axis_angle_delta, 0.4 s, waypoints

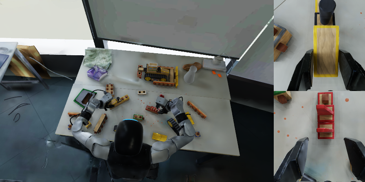R 327 -168 66, 16 46 -87, 94 -34 -1, 51. L 357 168 42, 40 -56 -72, -82 -58 0, 31. Camera -153 -39 1107, 51 3 -86, 7 -100 0

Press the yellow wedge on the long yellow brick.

right position: 0.0 0.0 0.0; gripper: 5.2
left position: 0.1 -0.1 0.2; rotation: -0.96 -0.13 0.25 0.7; gripper: 5.1
